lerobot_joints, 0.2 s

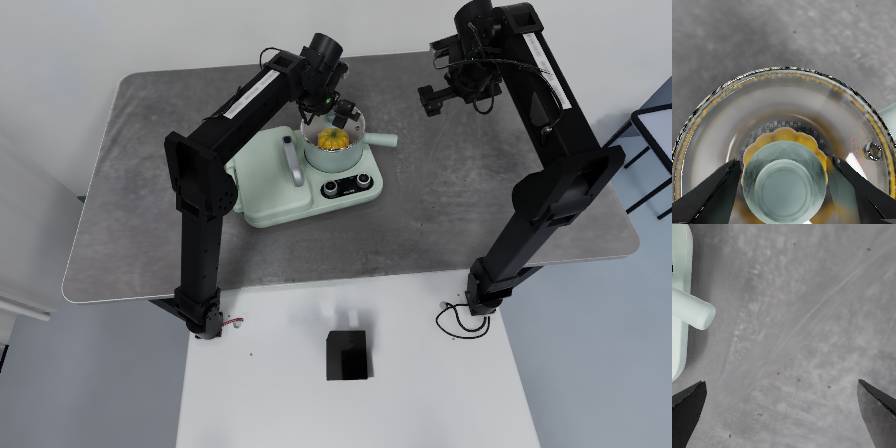R joints 8 94 106 -79 -2 -6, 359 -253 245, 34 5 -94, 25 -97 4, 87. L joints -38 121 119 -56 0 0, 428 -11 174, 41 -30 -86, -59 -80 0, 52. Camera -195 21 816, 46 -2 -89, -8 -100 -2
{"right_j1.pos": 8.2, "right_j2.pos": 93.9, "right_j3.pos": 106.0, "right_j4.pos": -79.2, "right_j5.pos": -2.2, "right_j6.pos": -6.3, "right_grip.pos": 99, "left_j1.pos": -37.6, "left_j2.pos": 121.0, "left_j3.pos": 119.4, "left_j4.pos": -56.0, "left_j5.pos": 0.2, "left_j6.pos": 0.2, "left_grip.pos": 59}

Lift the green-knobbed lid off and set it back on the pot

{"right_j1.pos": 8.2, "right_j2.pos": 93.9, "right_j3.pos": 106.0, "right_j4.pos": -79.2, "right_j5.pos": -2.2, "right_j6.pos": -6.3, "right_grip.pos": 100, "left_j1.pos": -37.5, "left_j2.pos": 120.8, "left_j3.pos": 120.0, "left_j4.pos": -57.4, "left_j5.pos": 0.6, "left_j6.pos": 0.3, "left_grip.pos": 60}
